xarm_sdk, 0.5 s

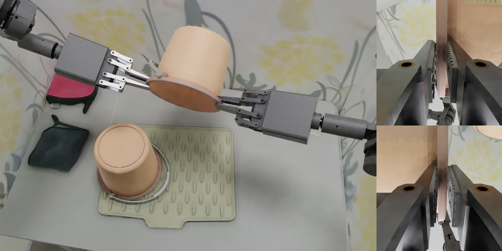R 445 -57 315, 23 94 -24, -94 15 -30, 9. L 476 135 315, -7 -96 -26, 94 -15 30, 9. Camera 18 -46 941, 49 8 -87, 16 -99 0
right.set_servo_cartesian([445.5, -56.9, 314.6, -128.9, 67.4, -50.2])
right.set_gripper_position(93)
left.set_servo_cartesian([475.7, 134.5, 315.0, 130.5, 66.8, 33.8])
left.set_gripper_position(92)

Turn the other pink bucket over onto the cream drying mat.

right.set_servo_cartesian([497.5, -65.4, 363.8, -95.5, 21.3, -25.2])
right.set_gripper_position(0)
left.set_servo_cartesian([529.0, 125.9, 363.3, 96.3, 20.6, 7.4])
left.set_gripper_position(0)
